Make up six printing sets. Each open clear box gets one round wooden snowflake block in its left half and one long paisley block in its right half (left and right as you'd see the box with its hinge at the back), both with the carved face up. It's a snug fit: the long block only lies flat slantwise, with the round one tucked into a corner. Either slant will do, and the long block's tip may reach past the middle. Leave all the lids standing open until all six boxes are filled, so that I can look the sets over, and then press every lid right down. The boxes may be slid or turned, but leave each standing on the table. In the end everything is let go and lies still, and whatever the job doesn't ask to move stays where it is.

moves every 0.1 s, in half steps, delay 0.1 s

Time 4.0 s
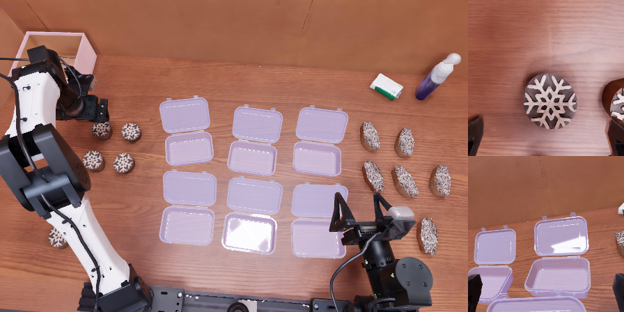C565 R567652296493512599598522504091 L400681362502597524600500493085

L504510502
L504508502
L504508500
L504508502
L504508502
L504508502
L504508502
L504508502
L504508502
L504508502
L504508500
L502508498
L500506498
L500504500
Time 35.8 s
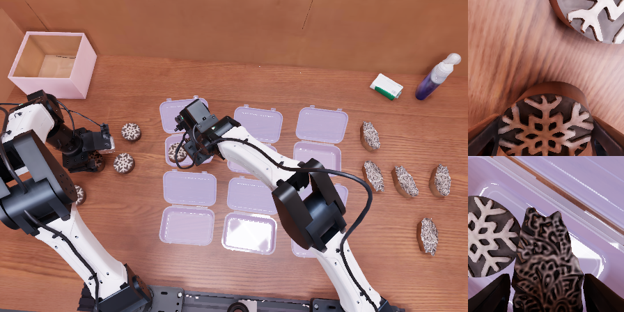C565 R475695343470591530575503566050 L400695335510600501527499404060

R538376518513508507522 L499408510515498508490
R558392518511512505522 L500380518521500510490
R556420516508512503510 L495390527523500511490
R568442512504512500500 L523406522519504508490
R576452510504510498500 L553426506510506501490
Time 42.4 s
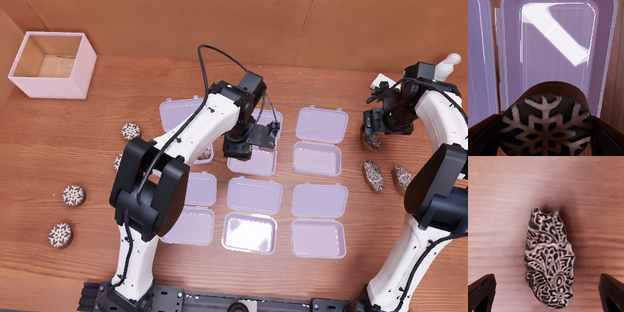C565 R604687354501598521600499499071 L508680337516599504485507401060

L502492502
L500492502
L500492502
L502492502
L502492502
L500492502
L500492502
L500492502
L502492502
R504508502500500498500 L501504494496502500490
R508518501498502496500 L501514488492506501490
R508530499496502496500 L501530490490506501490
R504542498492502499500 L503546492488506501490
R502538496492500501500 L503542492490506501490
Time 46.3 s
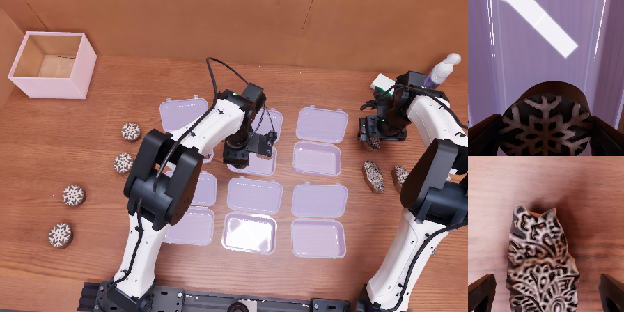C565 R605696353503599516600498498071 L506693336509600498484499401060

R496508502 L498504498
R496508502
R498508502
R498508502
R498506502
R498504502
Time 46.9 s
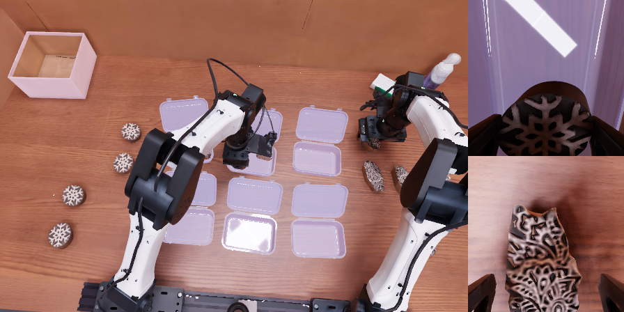C565 R605697353502599515600498498071 L506693336508600497484498401060

R498504502
R498504502
R498504502
R498504502500500502460 L500500502500500500514
R498504502500500502460 L500500502500500500506
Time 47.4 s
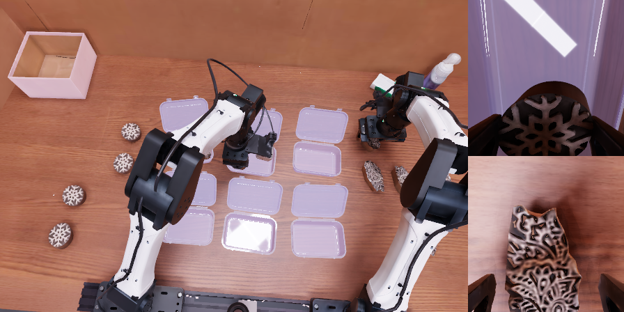C565 R605697353502599515600498498061 L506693336508600497483498401060

R498504502500500502460
R498504502500498502460
R498502502500498502460
R498502502500500502460
hold
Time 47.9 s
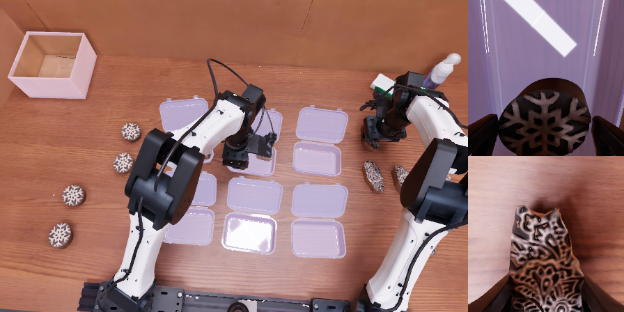C565 R605697353502599515600498498043 L506694336508600497483498401066

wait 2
L502468504504498498500
L502436504509498493500
L505432508511498493500
R500468504504498500490 L504404516515496490500
R500432504510500497490 L502380522519496488500
R501400510516500496490 L491370527519496486521
R502368516520500496490 L481370528516496484521
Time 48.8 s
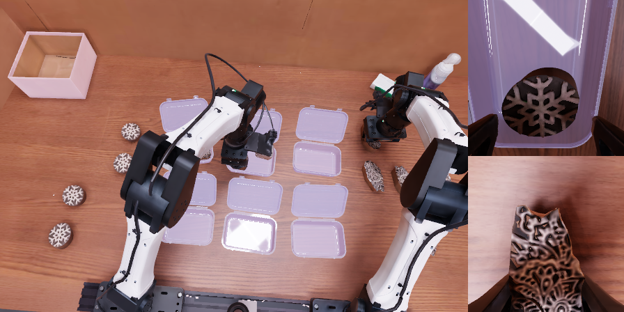C565 R605697352502599514600498498043 L505686335508600497483498401071

R494346521523500493490 L455398527510492485509
R497360528525498493490 L464428522510494485500
R489364523523498493490 L453444515506492485500
R473372513520496496490 L447448514506492483500
R460368506518494496490 L432452520506490483500
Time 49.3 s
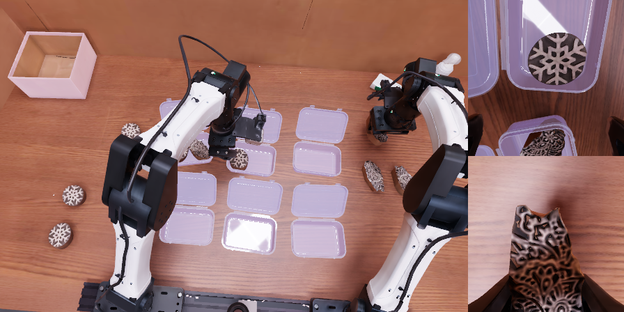C565 R603683351502599515600498499043 L497676339512599500488501401086

R443376498518492498490 L424458523506490483500
R433390493518490498490 L426464520506490483500
R426408490518490498490 L429470516506490483500
R424430482514490498490 L429470516508490483500
R421450479512490499490 L429482516506490483500
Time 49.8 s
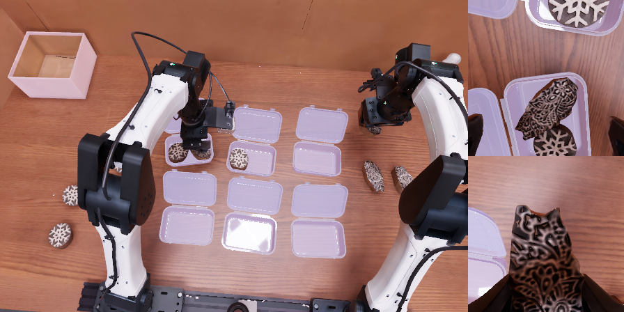C565 R591670350501598519600498506043 L480675344518598501497501400086

R421458479512490499490 L429492516502492484500
R446458482510494499490 L455490507502496486500
R446456482510494499490 L455484515505496487500
R441458480512494499490 L450478524508494485500
R454460483512496499490 L462478522509494487500
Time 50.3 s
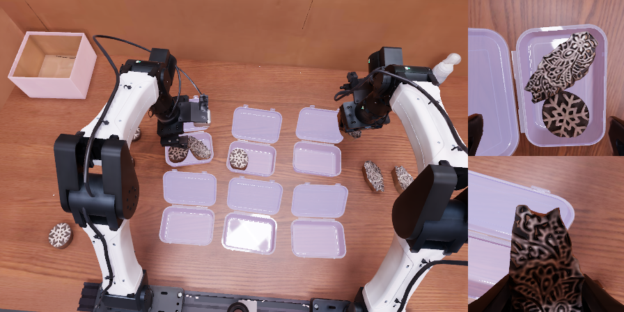C565 R576670347499598520599499513043 L467675347523597503504502400086

R446458484512494499490 L452482522507492487500
R444458482512494499490 L448484522505492487500
R429460476512492499490 L434486526504490485500
R421460477512492499490 L425490529504488485500
R423458477512492499490 L425492527506488485500
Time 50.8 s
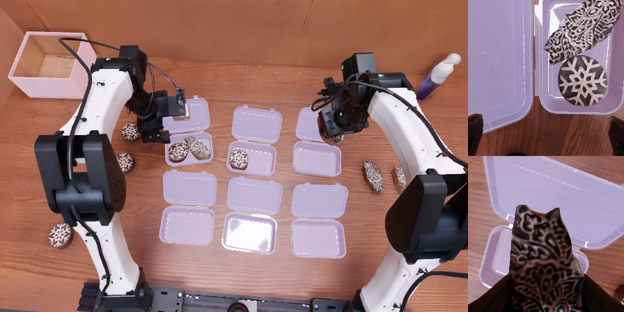C565 R562670344496598520598499521043 L454675351527596506511503401086

R425460478512492499490 L429492528506490485500
R427462476512494499490 L431490528506490485500
R427462476512494499490 L431492530509490487500
R429468478510494499490 L433494528509490487500
R431472480510494499490 L434496526509492487500
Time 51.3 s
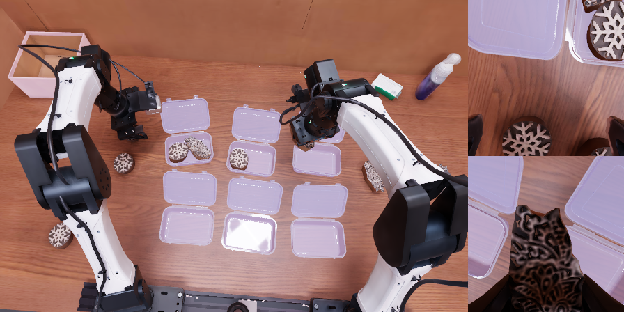C565 R544670340493598520595501530043 L437677356531595510520503402086

R433484479508494497490 L438502525507492487500
R435494479508494497490 L442508525507492487500
R439504481506494497490 L458522517507494487500
R448510482506496497490 L473530509505496489500
R470508487 L489520505505498491500
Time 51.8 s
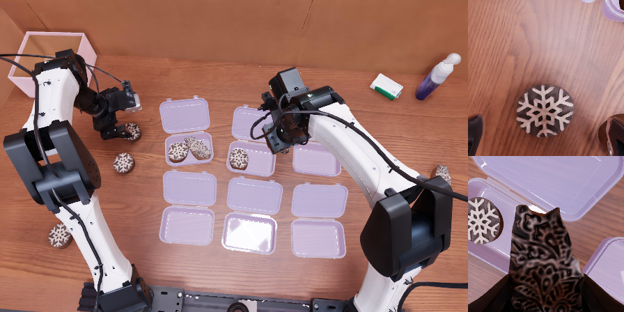C565 R527671336490597522593501538043 L425681359535593512526503404086

R483518488502500496490 L500512502501498494500
R491522491501502494490 L506506497497498494500
R491524493503500494490 L506506497
R491520491503500494490 L506506497498496496500
R497516492 L504500500
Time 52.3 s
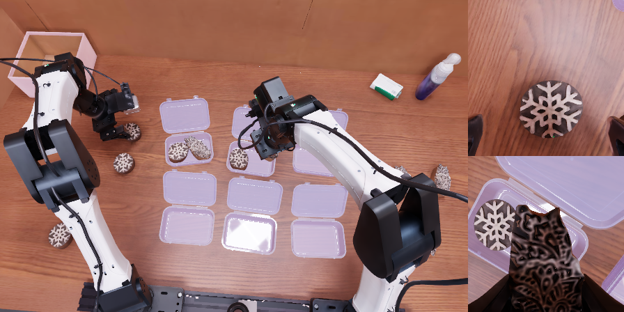C565 R521675335489597522592501540043 L424684359535593513526503404086

R504514496 L504498498
R506514497
R508516495 L504498498
R506516495 L504498498
R506512495
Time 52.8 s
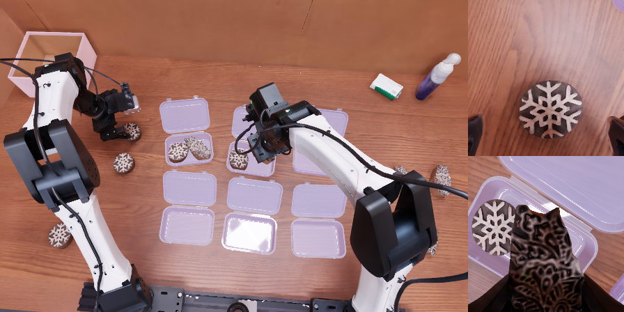C565 R520679334490597522592500540043 L424684359535593513527503404086

R506504495
R508498495
R508496497
R508496497 L502496500
R508496497 L502496502
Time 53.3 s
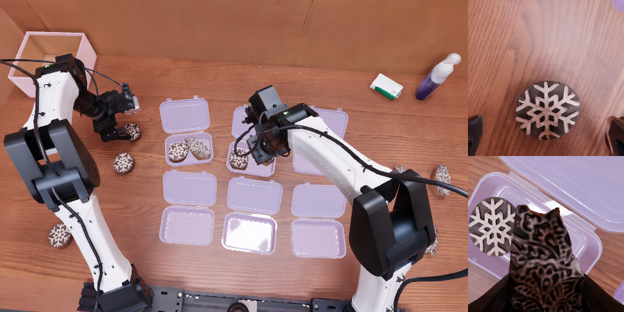C565 R520681334490597522592500540043 L424684359536593512528502404086

R508496497 L500494502
R508494497 L500494502
R508494499 L500494502
R506494499 L502494502
R506494499 L500494502
R506494499 L500494502
R506494499 L500494502
R506494499 L500494502
R506494499 L500494502
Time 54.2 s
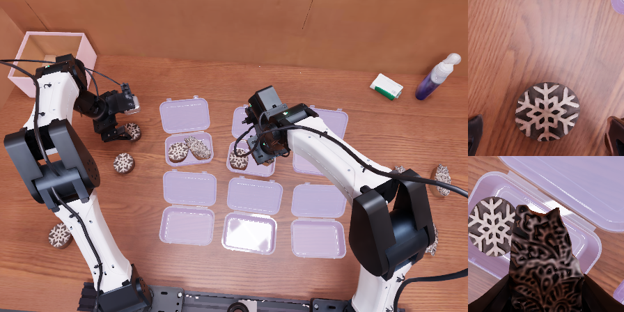C565 R520681334491597522592500540043 L424684359536592512528502404086

R506492499 L500494502
R504490500 L500494502
R500490500 L500494502
R500488500 L500494502
R498488502 L500494502
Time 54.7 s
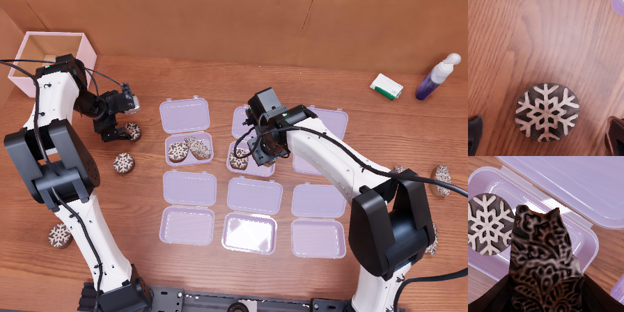C565 R521682334493597522592498539043 L424684359536592512528502404086

R498488502 L500496502
R498486502 L500496500
R498486502 L498496500
R498486502 L500496500
R498486502 L500496500
R498486502 L500496500
R495500494496496504490 L496506500500502502500
R493512489492494505490 L492518503500504504500
R491528489490492503490 L492532503498506504500
R491544493488494501490 L494544499494506503500
R493544493488494501490 L495544494494506503500
R493552493488494501490 L495548494492506503500
R491546495490494501490 L495544494492504503500
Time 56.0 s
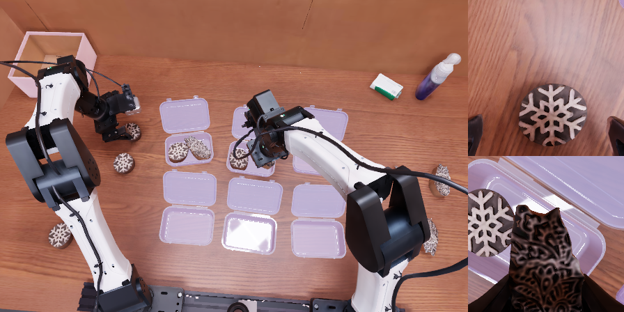C565 R520685333493598520592499540043 L424686360536592513527503404086

R495546492488496501490 L495548492492504501500
R497546490488496499490 L495544494492504503500
R495542494490496501490 L497540492492504501500
R496538496492496501490 L497538492492504501500
R498538496492498499490 L497538494494504501500
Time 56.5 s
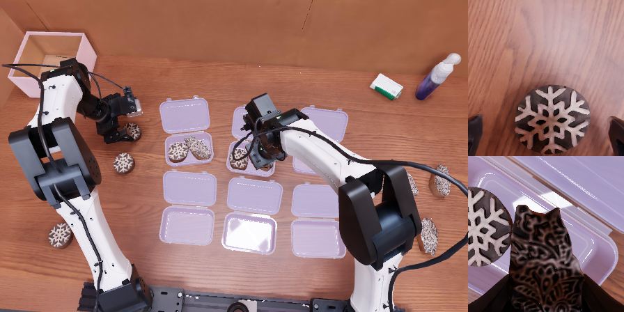C565 R520690333494598517591499540043 L424689360537592511527501404086

R499538494492498499490 L499536494494504501500
R500536496492498499490 L499534494494504501500
R498530496494498499490 L499534492494502499500
R500526496494498501490 L499532492494502499500
R498520496 L499530494494504501500
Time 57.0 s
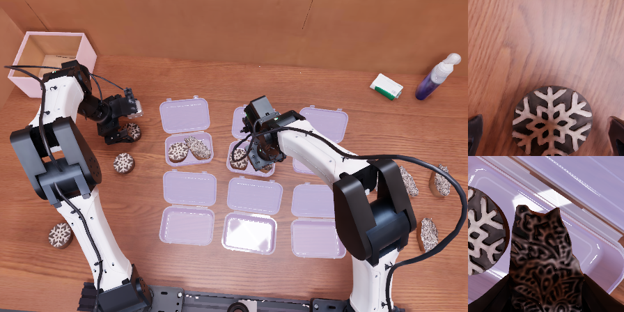C565 R520693333494599516591499540043 L424691360537592511527501404086

R499520494494498501490 L501530492494504499500
R499520494494498501490 L499530492494504501500
R499520494494498501490 L499528494494504501500
R499520494494498501490 L501526494494504501500
R499520494494498501490 L499526494494502501500
R499520494494498501490 L497526494
R499518494 L497526494
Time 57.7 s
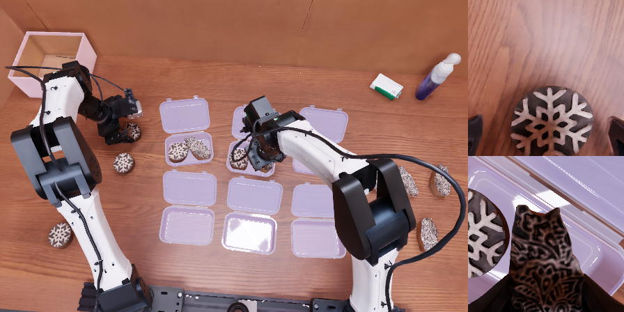C565 R520694334494599516591499540043 L424691360537592511527500404086

R500512496 L497526494
R500504498 L499524494
L499526494494502501500
L497520494
L498516496
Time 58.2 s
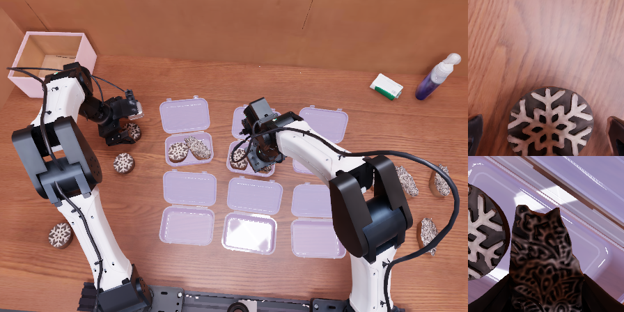C565 R520695333494599514591500541043 L424693359537592510527499404086

L498514496
L498514496
L498514496
L498514496
L496512496
L496508498
L496502500
hold
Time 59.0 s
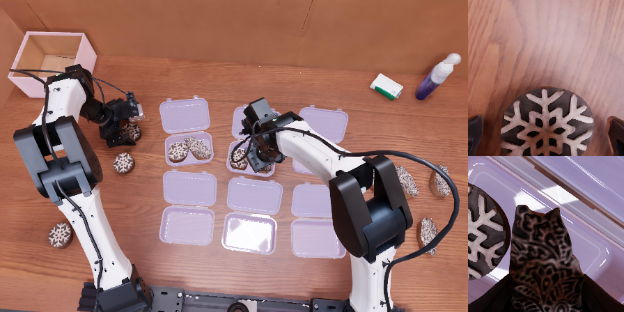C565 R520695333494599514591500541043 L424695359537592508527498404086

hold
R500500500500500500514 L498500502502502500460
R500500500500500500508 L498500502502502500460
R500500500500500500506 L500500502500502500460
L500498502500500500460
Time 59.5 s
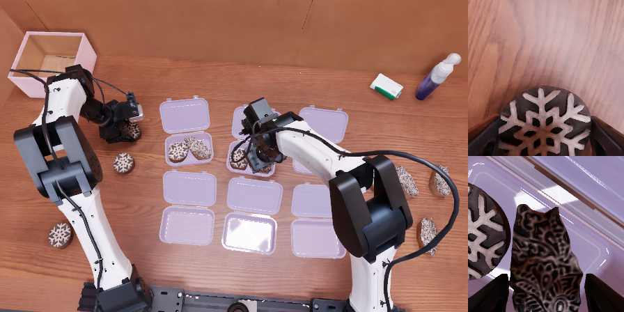C565 R520695333494599514591500541051 L424695359537593508526498403059

L500498504502500500460
L498498504502500500460
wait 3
R500470500504500502500
R498440500508500503500
R498434502511500505500
R506406513517502506500 L500464504506498501490
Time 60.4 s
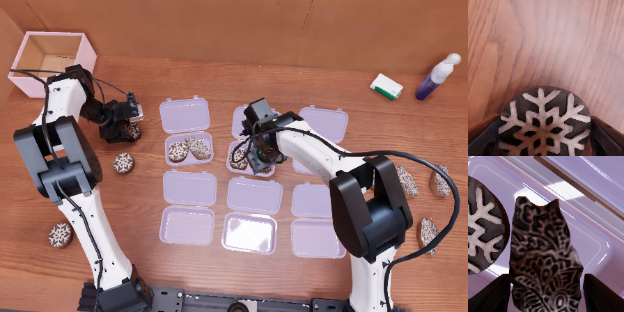C565 R520695332494599513591500541050 L424695359537593508526498403059

R514386517519504508500 L501430506510496503490
R537404506515508504522 L501400510515496504490
R556424500510510503522 L504372514519496506490
R552448496506508501510 L500378522521496506490
R559464491506510501500 L514380517519496506490
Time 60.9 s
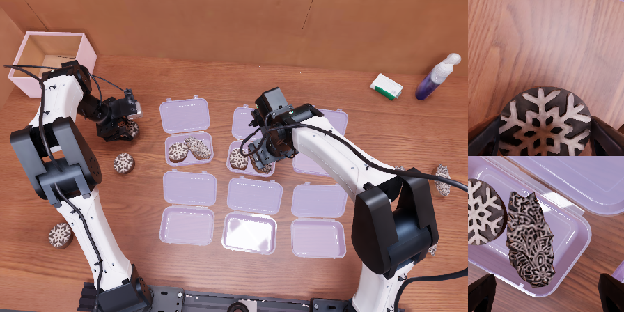C565 R526683332493598518593500538071 L424688358537593509526499403059

R566466497508512503500 L531388505512498503490
R574462496509512505500 L556402496510500501490
R578460499511514505500 L572410498512500499490
R576464495511512505500 L583422491512500497490
R574470494508512503500 L592440480506500495490
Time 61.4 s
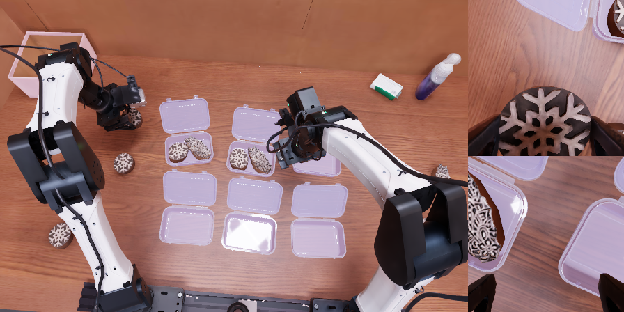C565 R541681330494598518596501528071 L432675359536593512523503403059

R578472493508512503500 L594454479505498493490
R578474493508514501500 L594460479505498493490
R579474491508514501500 L592462476505498493490
R578474493510512501500 L590464476503498494490
R580474493510512501500 L588466476504498496490
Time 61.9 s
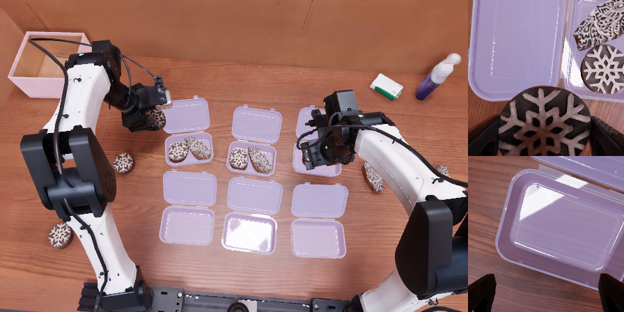C565 R558680328496598519599501517071 L449672356537592511519504402059

R579476491508512499500 L586468476
R578476491508512499500 L588470474504496498490
R578476491508512499500 L588468474504496498490
R578476491508512499500 L586468474504496498490
R579476491510512499500 L584470474504496498490
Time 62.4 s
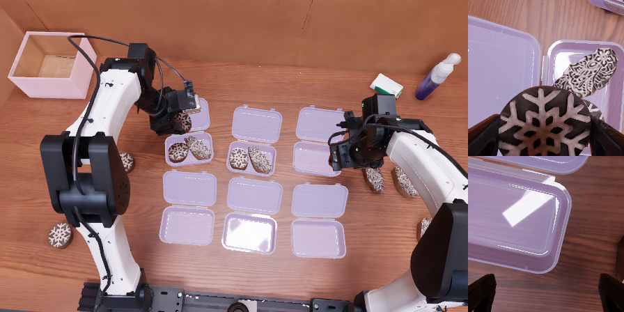C565 R576680326498598520600501506071 L467672353539592510516504401059

R580480493506512499500 L582470475504496498490
R580484497504512500500 L582470475504496498490
R580482499504512500500 L582478479502496498490
R581482501506512497500 L582486481500496498490
R553482508506506497500 L555486486
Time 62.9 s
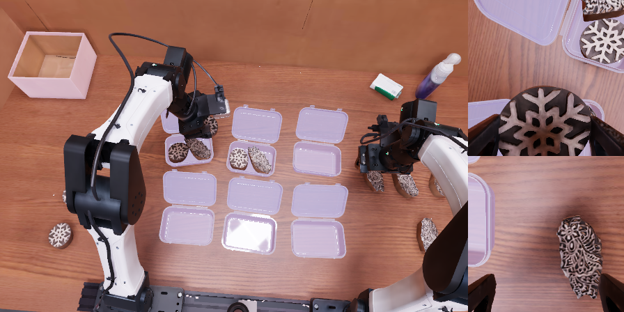C565 R594680323501598520600501494071 L485672349540591508513504401059

R555480510506506497500 L555482490502494498490
R568478510508508497500 L564480495504496498490
R581480507508512497500 L581480491
R589480504506514497500 L591480490504498496490
R587480504506514497500 L589486490502498496490
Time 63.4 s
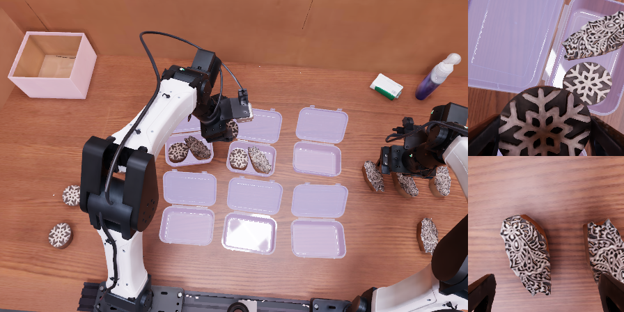C565 R607680322503598520599500485071 L500671346541591508510504401059

R585480504506512497500 L583490491
R587480504506512497500 L584490493502496498490
R587480504506512497500 L586488492
R587482504506512497500 L585490488502496498490
R587482502506512495500 L583492485500496498490
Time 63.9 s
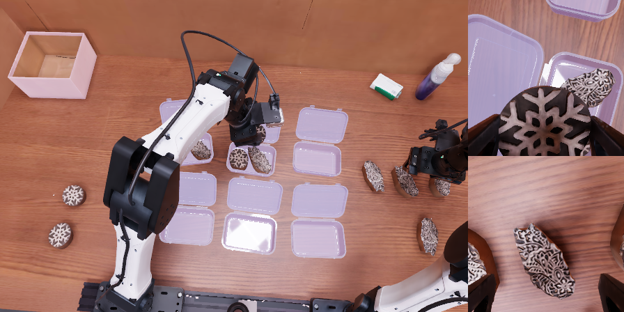C565 R625680320505598519597500474071 L517671343542590506507504400059

R585484502506512495500 L583492485500496498490
R583486501506512495500 L583490487500496498490
R581492505506512495500 L583490487500496498490
R579498507508512495500 L583490487500498498490
R557516502504510498500 L581494487
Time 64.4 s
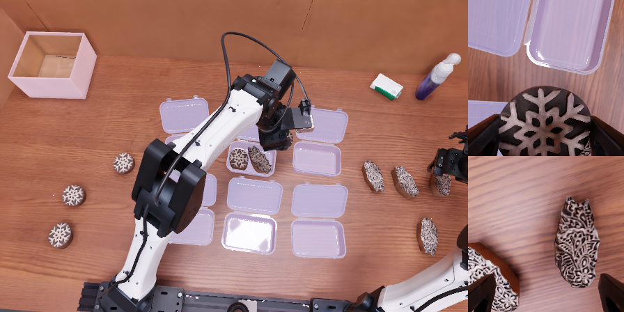C565 R642682318508598519593499464071 L535671339544590505504503400059

R538530498502506500500 L579496487500496498490
R520520502 L551496492
R509506505502502498500 L543498491
R503496508500502496500 L540498496500496500490
R501494508 L544500495
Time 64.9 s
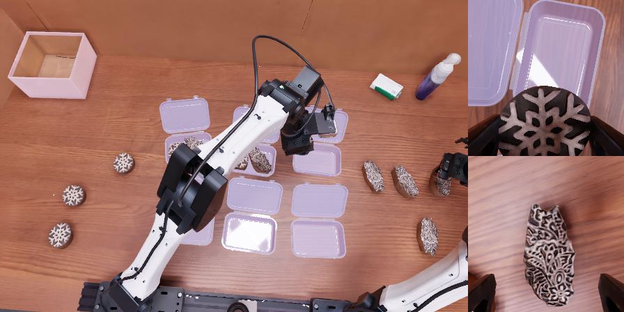C565 R647687317509598519592499461071 L548672337544590503502503400059

R504494504 L540506494502498498490
R504494504 L530510497
R504494504 L524506501504496496490
R504494504 L523502505506496495490
R504494504 L516498500504496498490
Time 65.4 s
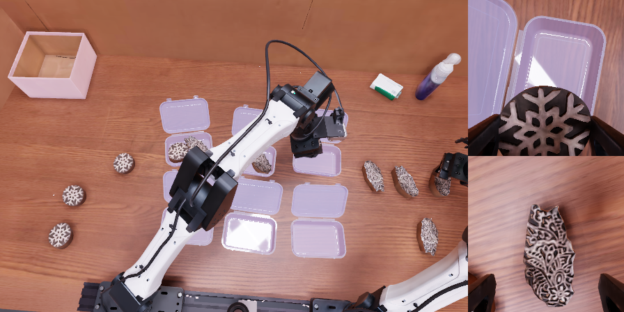C565 R647687317509598519592499461071 L554675337545589504501503400059

R504494504 L507506493498496502490
R504494504 L503512492498496502490
R504494504 L499514492496496504490
R502494504 L497512490496496504490
R503494506 L497512490496496504490
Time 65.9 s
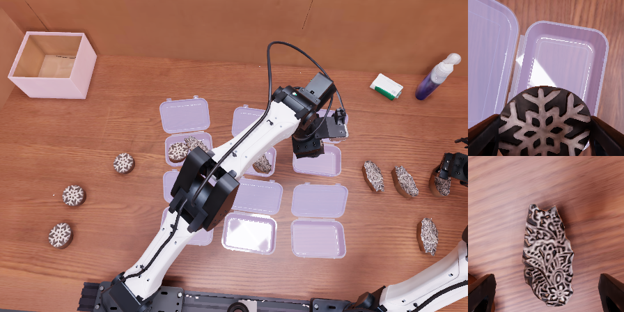C565 R648687317510598518592499460071 L555676337546589504501504400059

R503494506 L499510490496496504490
R502494504 L499510490496496504490
R502494504 L499510490496496502490
R502494504 L499508492
R502494504 L499506492
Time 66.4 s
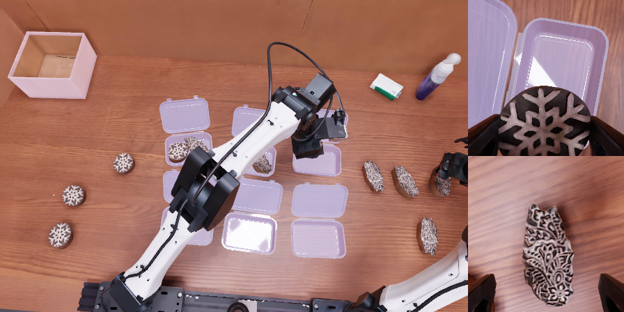C565 R648687317510598518592498460071 L555677336545589503501503400059

R502494504 L499506492
R502494504 L499506492
R502494504 L499506492
R502496504 L499506492
L501504494
L502498496
L502498496
L502498496
